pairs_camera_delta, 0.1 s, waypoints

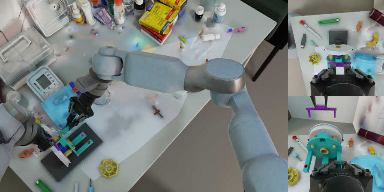R -257 107 1205, -52 70 49, -69 -68 25, 11. L -276 132 1054, 13 23 96, -68 -68 26, 22. Camera 1280, 0 -35 -94

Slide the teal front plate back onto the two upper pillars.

R: position x=-4 y=+4 z=-2 rotation rx=-0.1 ry=-0.1 rz=+0.1 grip=-11 | L: position x=-1 y=-1 z=+0 rotation rx=+0.3 ry=-0.2 rz=-0.7 grip=-22
